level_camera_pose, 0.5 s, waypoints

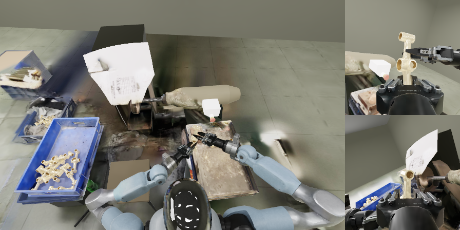R 117 888 567, -85 12 51, 51 38 77, 35. L 113 950 543, 71 9 70, 69 -26 -67, 21. Camera 1744, -2 78 63, 100 2 0
R529722392415512551551538577035 L528737386571509570569474433021

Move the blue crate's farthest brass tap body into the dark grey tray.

R529722392415512551551538577000 L528737386571509570569474433000
